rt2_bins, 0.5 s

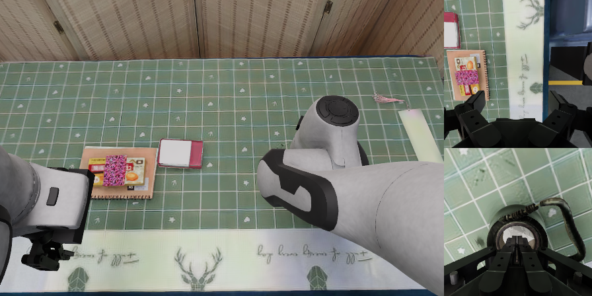R 512 -177 64, -1 1 -100, -37 -93 -1, 1. L 332 250 307, 0 0 -100, -100 0 0, 85. Camera 239 -6 853, 40 2 -91, 3 -100 -1

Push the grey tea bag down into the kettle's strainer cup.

0 128 128 130 128 128 128 255 128 128 128 128 128 128 0
